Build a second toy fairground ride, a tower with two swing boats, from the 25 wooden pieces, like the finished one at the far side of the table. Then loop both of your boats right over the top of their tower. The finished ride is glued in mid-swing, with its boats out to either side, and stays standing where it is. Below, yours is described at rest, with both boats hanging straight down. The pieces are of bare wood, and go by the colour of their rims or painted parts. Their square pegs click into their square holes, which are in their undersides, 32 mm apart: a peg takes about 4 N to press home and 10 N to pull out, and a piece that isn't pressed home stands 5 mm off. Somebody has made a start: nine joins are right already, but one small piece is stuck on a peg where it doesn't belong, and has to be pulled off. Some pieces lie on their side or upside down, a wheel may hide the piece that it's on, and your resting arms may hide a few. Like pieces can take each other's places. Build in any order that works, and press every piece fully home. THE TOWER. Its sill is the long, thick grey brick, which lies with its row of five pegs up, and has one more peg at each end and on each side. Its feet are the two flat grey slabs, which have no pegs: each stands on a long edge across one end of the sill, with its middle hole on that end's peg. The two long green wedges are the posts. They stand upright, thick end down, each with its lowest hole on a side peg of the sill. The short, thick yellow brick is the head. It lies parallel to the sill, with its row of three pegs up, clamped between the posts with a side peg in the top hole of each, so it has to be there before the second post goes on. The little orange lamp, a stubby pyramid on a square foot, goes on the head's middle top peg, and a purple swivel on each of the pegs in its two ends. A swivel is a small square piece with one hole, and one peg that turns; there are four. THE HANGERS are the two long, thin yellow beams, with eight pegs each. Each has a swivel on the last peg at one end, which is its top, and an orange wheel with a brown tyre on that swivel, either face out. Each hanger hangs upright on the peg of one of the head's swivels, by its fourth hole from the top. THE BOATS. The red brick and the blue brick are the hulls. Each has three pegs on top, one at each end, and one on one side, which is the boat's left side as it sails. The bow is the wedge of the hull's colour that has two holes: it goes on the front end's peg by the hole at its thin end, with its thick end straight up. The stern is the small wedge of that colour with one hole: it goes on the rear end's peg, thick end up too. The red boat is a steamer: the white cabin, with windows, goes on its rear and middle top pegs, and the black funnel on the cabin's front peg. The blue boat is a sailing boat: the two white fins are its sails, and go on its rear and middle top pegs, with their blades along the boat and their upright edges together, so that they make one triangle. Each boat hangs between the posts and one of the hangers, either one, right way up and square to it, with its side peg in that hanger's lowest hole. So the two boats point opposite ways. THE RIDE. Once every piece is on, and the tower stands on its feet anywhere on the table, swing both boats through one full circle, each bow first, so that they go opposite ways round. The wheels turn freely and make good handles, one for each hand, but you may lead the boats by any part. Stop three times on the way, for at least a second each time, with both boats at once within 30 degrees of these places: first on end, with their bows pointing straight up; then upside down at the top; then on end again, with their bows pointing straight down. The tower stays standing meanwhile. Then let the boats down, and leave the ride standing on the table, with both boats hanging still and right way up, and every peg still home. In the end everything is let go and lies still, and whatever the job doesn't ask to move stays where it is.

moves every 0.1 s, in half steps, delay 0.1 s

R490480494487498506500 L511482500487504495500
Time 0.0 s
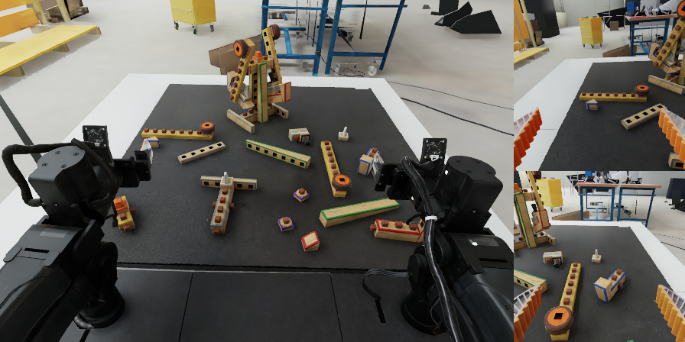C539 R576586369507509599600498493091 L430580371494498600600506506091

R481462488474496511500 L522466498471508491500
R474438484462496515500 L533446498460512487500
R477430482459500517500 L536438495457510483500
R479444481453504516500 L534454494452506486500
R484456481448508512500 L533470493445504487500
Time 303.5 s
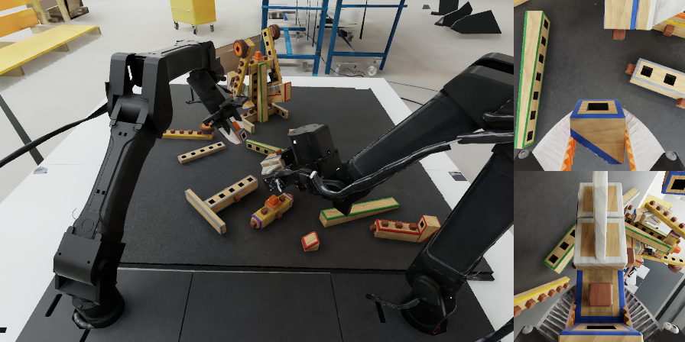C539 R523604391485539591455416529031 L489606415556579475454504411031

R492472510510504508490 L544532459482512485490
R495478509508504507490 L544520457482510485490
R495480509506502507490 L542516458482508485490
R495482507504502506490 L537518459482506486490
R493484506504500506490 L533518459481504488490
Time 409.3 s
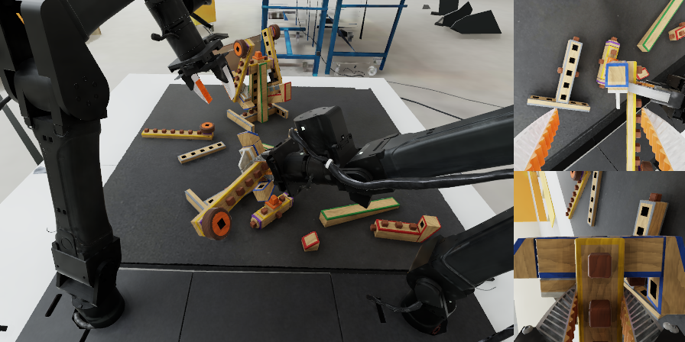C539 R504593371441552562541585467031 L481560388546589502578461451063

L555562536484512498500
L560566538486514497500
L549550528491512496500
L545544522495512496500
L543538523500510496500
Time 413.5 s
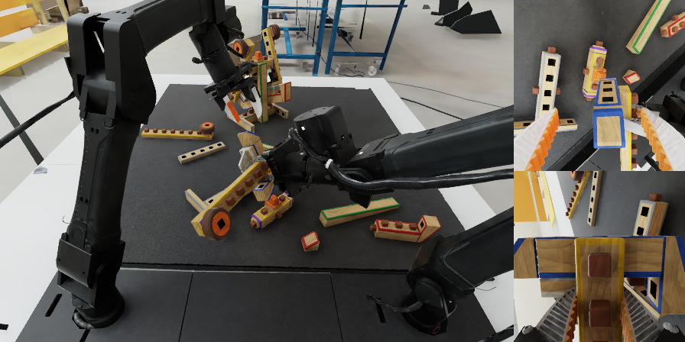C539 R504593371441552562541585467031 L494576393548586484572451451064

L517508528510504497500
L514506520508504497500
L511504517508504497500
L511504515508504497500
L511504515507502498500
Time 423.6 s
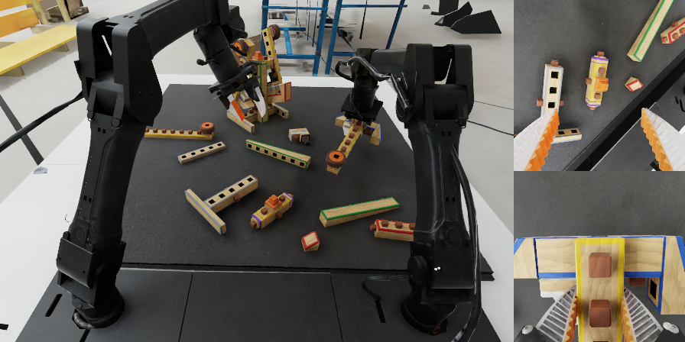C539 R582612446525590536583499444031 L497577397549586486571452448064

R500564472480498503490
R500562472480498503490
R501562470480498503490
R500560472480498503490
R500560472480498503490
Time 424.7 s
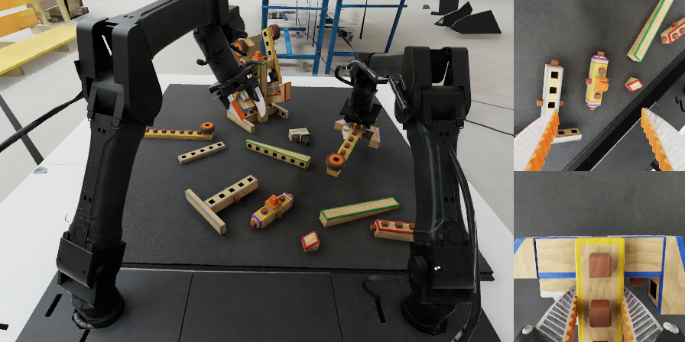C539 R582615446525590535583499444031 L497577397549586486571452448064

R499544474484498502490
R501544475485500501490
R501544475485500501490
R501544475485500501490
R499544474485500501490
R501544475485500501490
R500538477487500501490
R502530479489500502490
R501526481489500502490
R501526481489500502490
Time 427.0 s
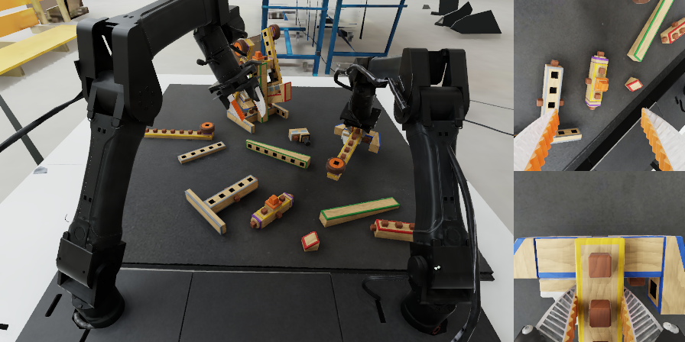C539 R582618444525592532583497444031 L497577397549586486571452448064

R501516485491500501490
R499528487494500500490
R499536487
R499544487
R499538487
R499536491
R499538491
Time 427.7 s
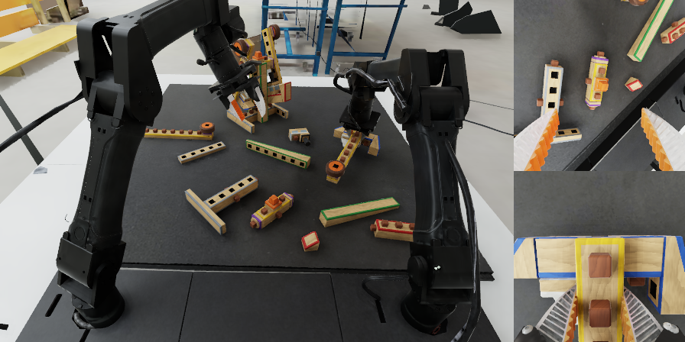C539 R582621444525592532583497444031 L497577397549586486571452448064

R500540489
R499542487
R499542487
R499536487
R499530487
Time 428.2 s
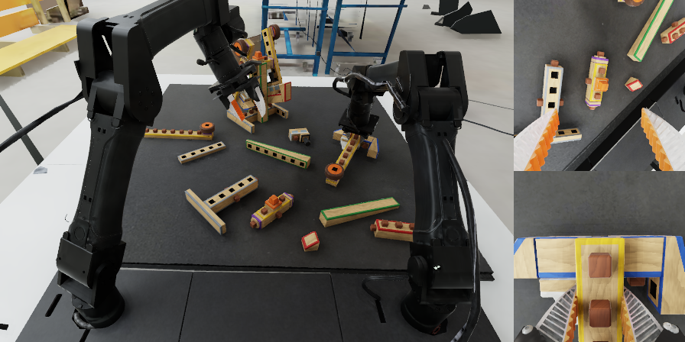C539 R582624444525591532583497444031 L497577397549586486571452448064

R499526487
R499524487
R499524487
R499524487
R499524487
R499524487
R499524487
R499522487
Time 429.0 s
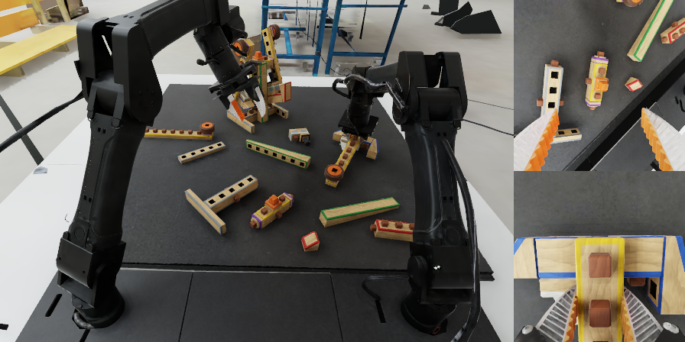C539 R582625444525592532583497444031 L497577397549586486571452448064

R499516487
R499508491
R500504494
R500504494
R500504494
R500504494
R498504493
R498504493
R500504494
R500504494
R500504494
R498504493
R500504494
R500504494
R500504494
R498504493500500500533 L486514525506496502463
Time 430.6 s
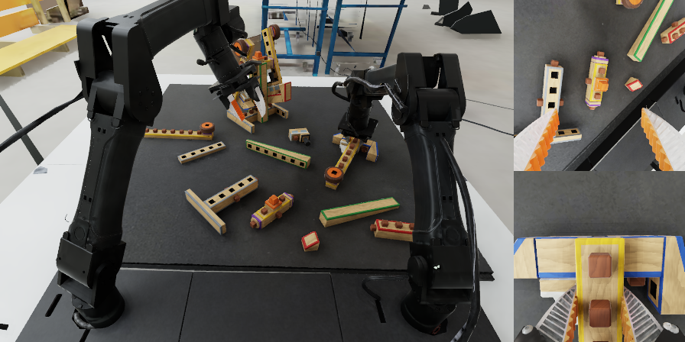C539 R582627443525592530583496445031 L497577397549586486571452448064

R498504493500500500533 L475528548509490505463
R500502496500500500522 L463542569514486508481
R501490503 L451552582515482510500
R501490503 L440556588517478513500
R499490502 L438558588517478513500
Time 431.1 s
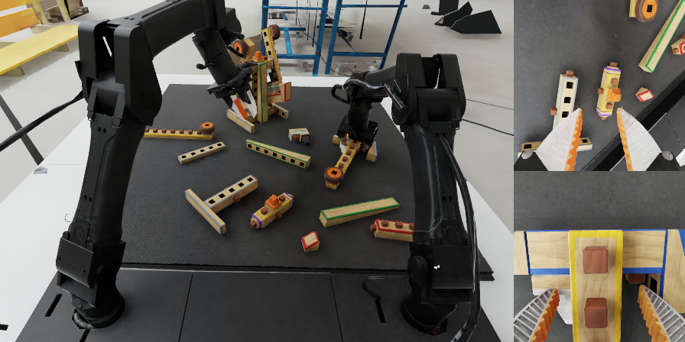C539 R582629442525592529583495445063 L494580404548587493574456449028

R496472499 L437558585516478515500
R491452495 L435558584516478515500
R491436490 L434556582514480514500
R491408484506498500500 L432554577514480514500
R491380479508498501500 L432550570514480514500
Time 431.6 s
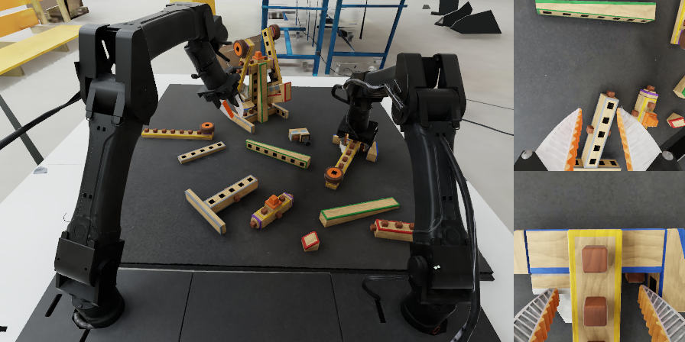C539 R582628442525592529583495445063 L485588418543590506581464454028

R490362475510496502500 L434546567515480512500
R490388477508496501500 L448536553511484511500
R489400468504494501500 L446538550509484510500
R489408457502492501500 L445540549509484510500
R487400450502490501500 L439540552511482511500
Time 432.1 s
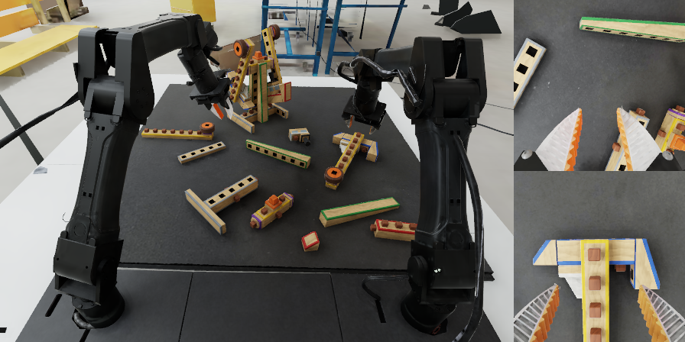C539 R582610440525590535583499445063 L477594427538591516586471458028

R488410459504490501500 L446534541509484510500
R487402461507490503500 L446536541508484512500
R486406452506490502500 L445536543508484512500
R488402442505488504500 L437542547508484512500
R488416453505490504500 L443536538507484509500
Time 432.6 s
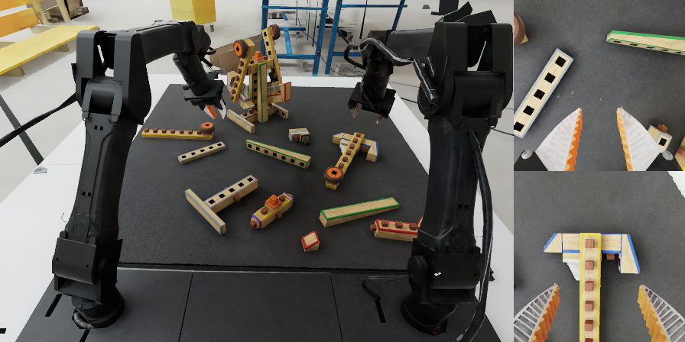C539 R582597434524589539585500448063 L471597434534591523590476463028

R490438466503492503500 L432540542508482512500
R492466477 L423542550510480512500
R493484480 L411548558514476514500
R492482482 L402554561513474516500
R493482484 L421542545510478512500
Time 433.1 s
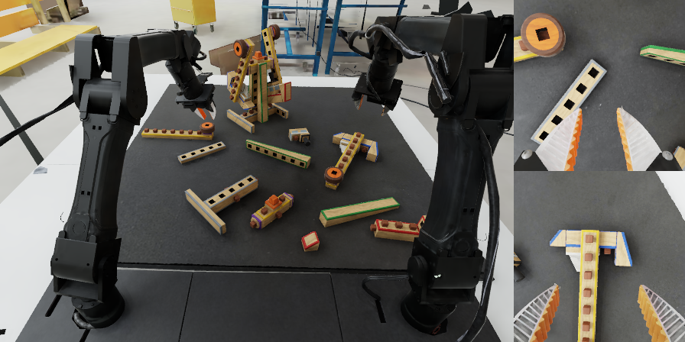C539 R582590431523588541586501449063 L461603441528591530593481470028

R493482484 L422538547512480513500
R493482484 L420538546514478514500
R492482486 L426536542512480513500
R492482486 L413544542511476515500
R493482484 L409546542511476515500
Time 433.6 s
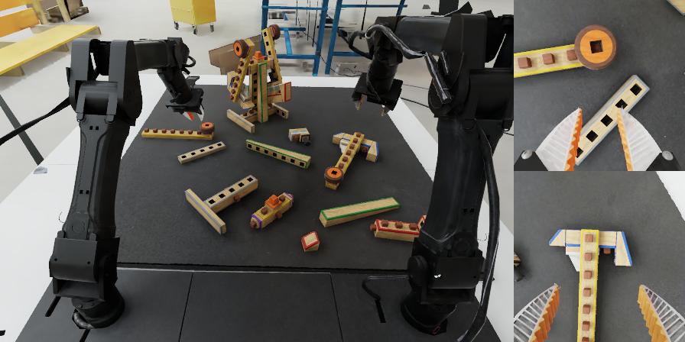C539 R582590431523588541586501450063 L451608448520590538597487478028

R492482486 L410544540512476513500
R492482486 L426536531508480512500
R492482486 L437536529509484510500
R492482486 L449538527507486509500
R492482486 L453538527507488509500
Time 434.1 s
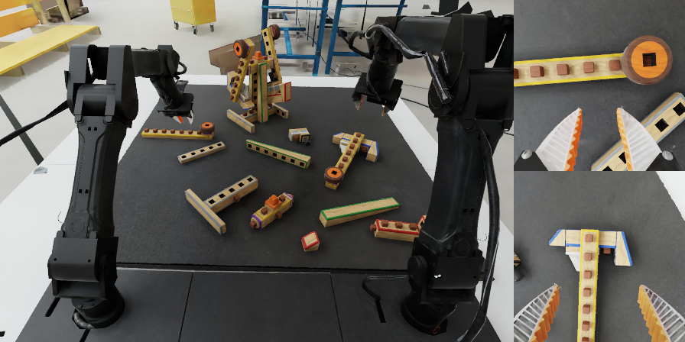C539 R582590431523588541586501450063 L441613453513589544599492486028

R492482486 L452538524505488508500
R495480492 L453532523505488508500
R496482494 L455522523506488507500
R497488497 L456514524508488507500
R497490497 L458510525508488507500
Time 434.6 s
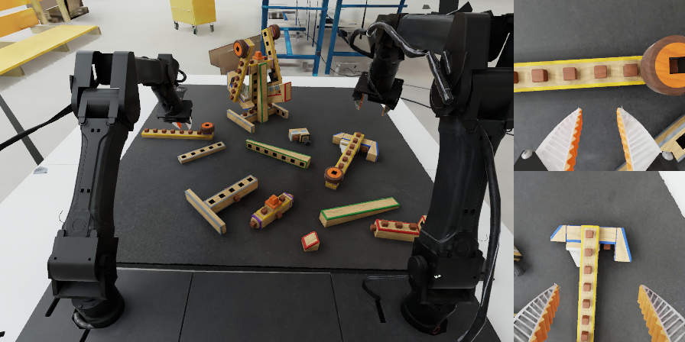C539 R581589429522589540587501450063 L438620455511589543599494488028

R497490497 L460508527510488508500
R496490499 L460504527510490508500
R496490499 L463500524510490506500
R496490499 L464494522510490506500
R498490499 L464492521509490505500
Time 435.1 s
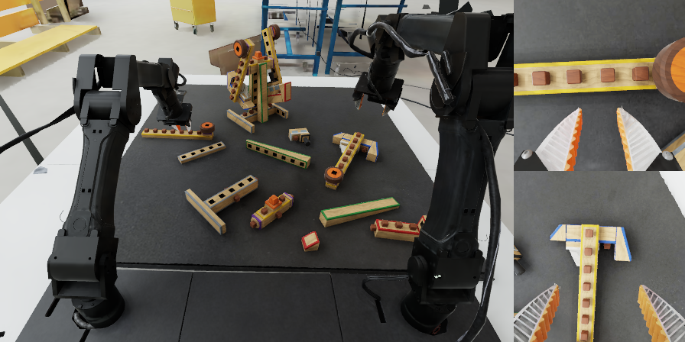C539 R581589429522589540587501450063 L437622456509589544599495490028

R496490499 L466494517509492505500
R498490499 L466494517509492505500
R498490499 L468494516506492507500
R498490499 L466494515506492507500
R498490499 L467496513506492507500
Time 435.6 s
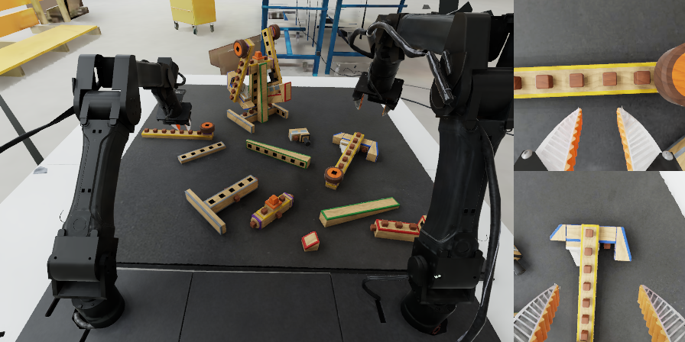C539 R581589429522589540587501451063 L437622457509589545599495490028

R498490499 L468498511506492507500
R498492499 L468498511504492506500
R498494499 L468498511504492506500
L468498511504492506500
L468498511504492506500
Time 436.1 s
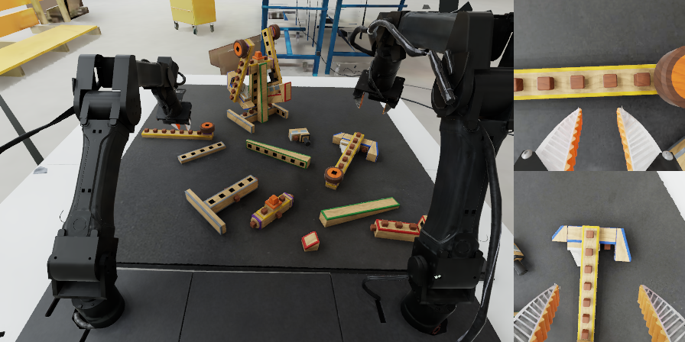C539 R581587429522589541587502451063 L437622457509589546599495490028

L468498511504492506500
L473498509505494504500
L482498508505496504500
L493498506
L500500504
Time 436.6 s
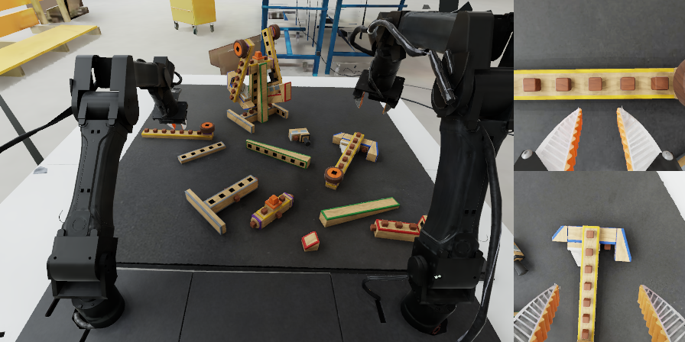C539 R581587429522589541587502451063 L433622458506588547600497493028

hold
hold
hold
hold
hold
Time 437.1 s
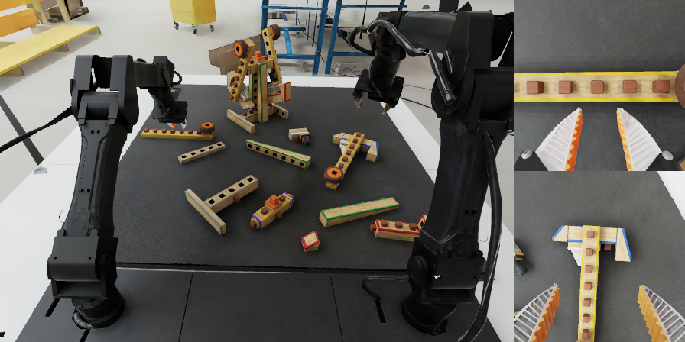C539 R581587429521589541587502451063 L432621459505588548600498493028

L503504497
L504504495
L502504494
L501500496
L503500497
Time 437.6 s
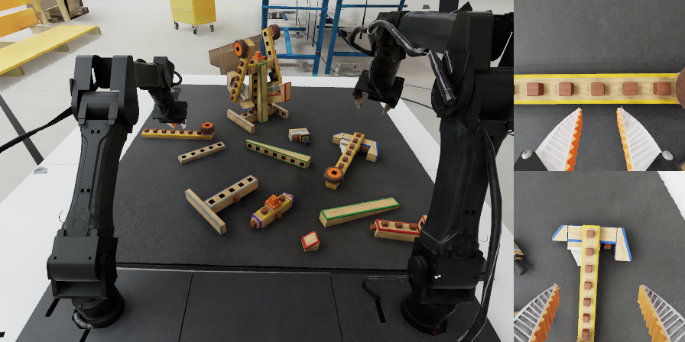C539 R581587429521589541587502451063 L432622459505587548600498493028

L501510503498500499500
L501516509501498498500
L499522515
L497520518
L498512521505498498500
L498502523507498498500
L496496522508498497500
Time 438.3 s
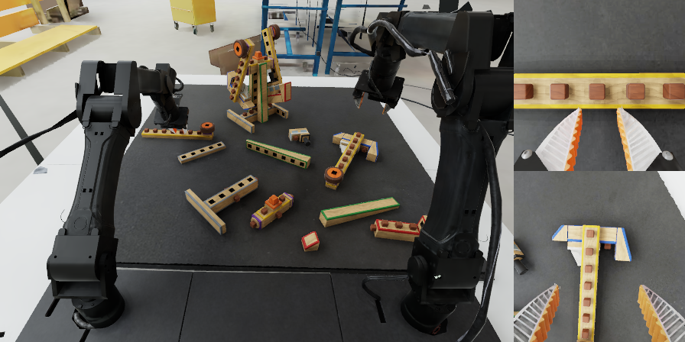C539 R581587429521589541587502451063 L432627460505588547600498494028

L496500522505498498500
L497502520
L498498516
L496496509
L497492507
